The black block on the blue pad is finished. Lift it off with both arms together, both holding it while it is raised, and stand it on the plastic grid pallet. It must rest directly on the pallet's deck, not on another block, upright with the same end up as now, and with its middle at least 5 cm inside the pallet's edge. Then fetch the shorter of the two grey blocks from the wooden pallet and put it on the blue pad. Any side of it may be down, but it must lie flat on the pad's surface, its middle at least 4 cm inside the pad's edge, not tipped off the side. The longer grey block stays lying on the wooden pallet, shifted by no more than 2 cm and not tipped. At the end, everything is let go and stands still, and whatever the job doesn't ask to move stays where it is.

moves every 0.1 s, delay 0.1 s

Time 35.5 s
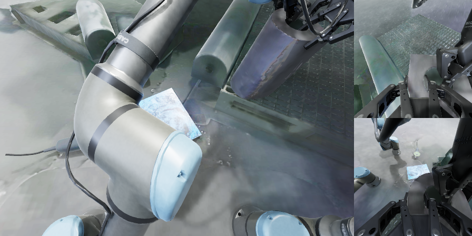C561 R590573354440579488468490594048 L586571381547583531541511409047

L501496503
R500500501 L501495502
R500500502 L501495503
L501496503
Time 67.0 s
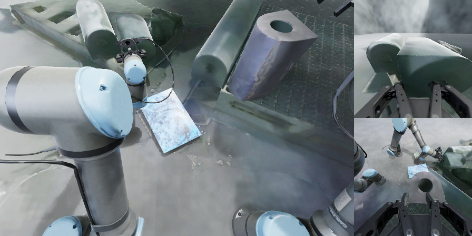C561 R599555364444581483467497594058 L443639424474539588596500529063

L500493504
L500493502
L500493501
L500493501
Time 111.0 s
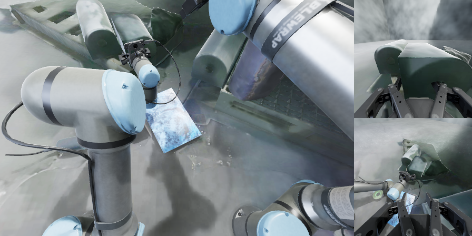C561 R509565377450575544566500575058 L444637426460528587591502541082

L499488502503498500500
L502490502502497500500
L504492502502497500500
L506494503502497500500
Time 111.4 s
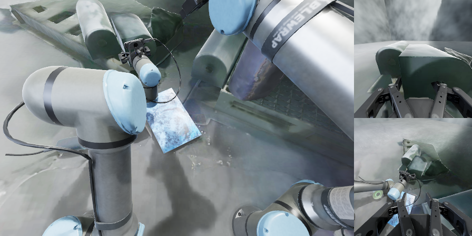C561 R509565377450575544566500575058 L444636426457527586590502544082

L505494502502497500500
L504494502501497500500
L503494502501497500500
L503493502502497500500
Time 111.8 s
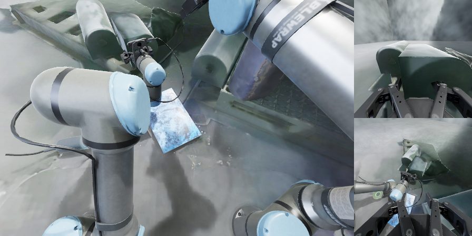C561 R509565377450575544566500575058 L446636427454527585588502547082

L503494502502498500500
L502494501
L502494502501498499500
L502493502
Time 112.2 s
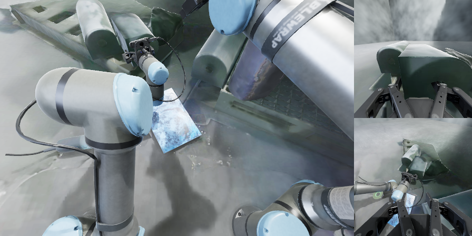C561 R509565377450575544566500575058 L447636427453527584587502549082

L502493502
L502494501502498500500
L502494501
L502494502
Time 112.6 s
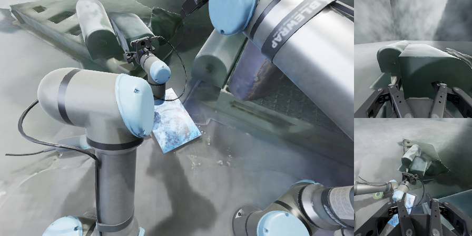C561 R509565377450575544566500575058 L448636427451527583586501551082

L501493502501498500500
L502493502
L502494501
L501495501502499500500
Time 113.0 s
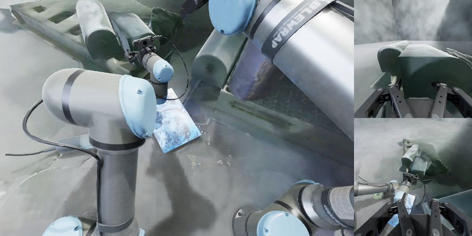C561 R509565377450575544566500575058 L449636427449527582585502552082

L501494502502498500500
L502493502502498500500
L500493501
L500494500
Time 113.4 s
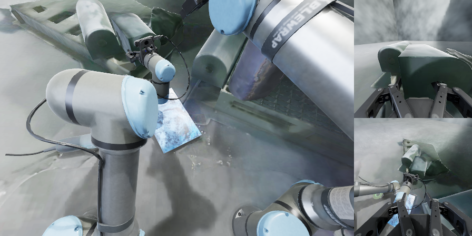C561 R509565377450575544566500575058 L450636428448526581584502554082

L499494501
L499494501
L499494501
L499494500
L499494500
L499494500
L499494500
L498494500
L497494500502501499500
L495493498502502499500
L493493497502503499500
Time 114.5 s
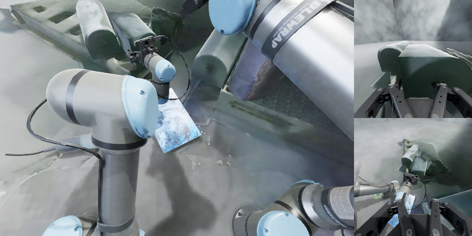C561 R509565377450575544566500575058 L450636428449527582585501552082

L490490496502504500500
L491490497502504500500
L493490498502503500500
L494490498502502500500
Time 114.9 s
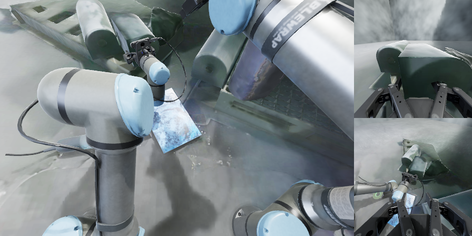C561 R509565377450575544566500575058 L447636427453527584588502548082

L494490497502503500500
L494489497502503500500
L494489497502502499500
L495488498502502499500
